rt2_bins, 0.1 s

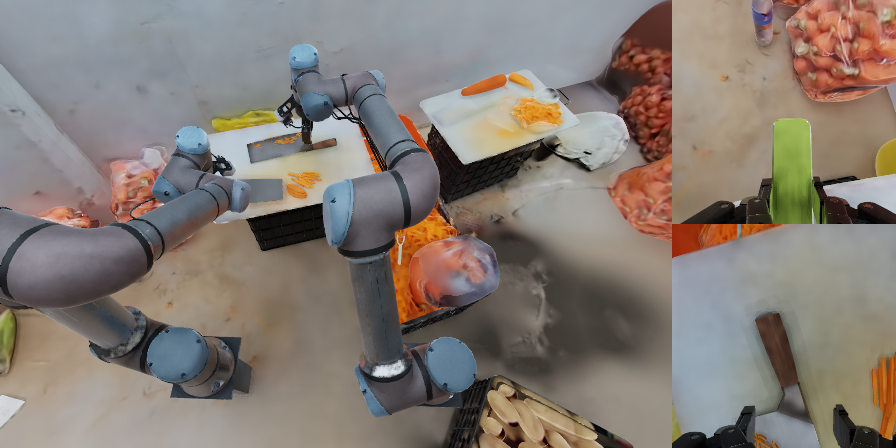R 716 65 533, 7 3 -100, -100 2 -7, 65. L 483 378 468, 4 19 -98, 99 11 7, 34. Camera -119 -47 1441, 48 1 -88, 3 -100 1

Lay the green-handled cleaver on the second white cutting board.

0 128 128 128 128 128 128 66 128 128 139 128 128 128 255
